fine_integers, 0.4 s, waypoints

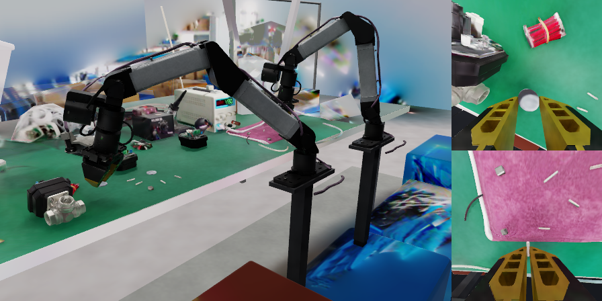R 307 -90 69, 14 5 -99, 0 -100 -5, 3. L 300 678 55, 23 15 -96, 52 -85 -1, 31. Camera -520 1098 407, 65 -69 -30, -73 -68 0
30743,-8967,6871,-30801,2,-2125,296,29988,67759,5485,-29163,-8128,-4116,3069

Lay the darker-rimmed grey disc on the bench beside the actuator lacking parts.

29129,7352,6029,-30960,1057,-1107,0,29924,67657,5330,-29201,-8144,-4065,2464
